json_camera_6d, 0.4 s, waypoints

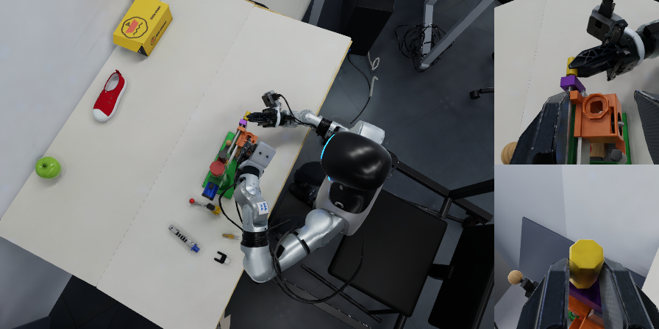R 4 -154 1073, -89 1 -46, -46 1 89, 16. L 24 -55 931, 15 -72 68, 86 43 27, 39. Camera 1159, 0 -24 -97
{"right": {"position": [0.004, -0.154, 1.073], "rotation": [-0.014, -1.000, 0.008, -0.465, 0.013, 0.885], "gripper": 0.016}, "left": {"position": [0.024, -0.055, 0.931], "rotation": [0.481, -0.544, -0.687, 0.864, 0.428, 0.266], "gripper": 0.039}}

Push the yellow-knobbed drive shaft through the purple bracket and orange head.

{"right": {"position": [0.001, -0.137, 1.069], "rotation": [-0.048, -0.999, 0.001, -0.471, 0.024, 0.882], "gripper": 0.000}, "left": {"position": [0.024, -0.054, 0.931], "rotation": [0.479, -0.545, -0.688, 0.865, 0.427, 0.264], "gripper": 0.040}}
